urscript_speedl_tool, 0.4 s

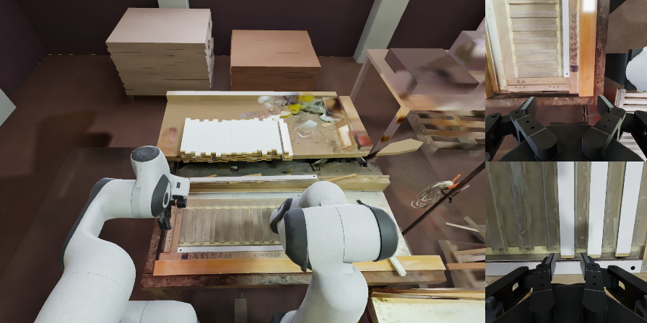R 277 1082 440, 1 100 -3, 100 -1 2, 35. L -235 810 409, 0 100 -2, 2 -2 -100, 85. Camera 1126, 2 78 63, 100 -2 0

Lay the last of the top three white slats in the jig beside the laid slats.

speedl(in_tool([0.003, 0.013, -0.153, 0.01, 0.04, -0.02]), a=5) # right
rq_move(31) # right
speedl(in_tool([0.000, 0.000, 0.000, 0.00, 0.00, 0.00]), a=5) # left
rq_move(0) # left
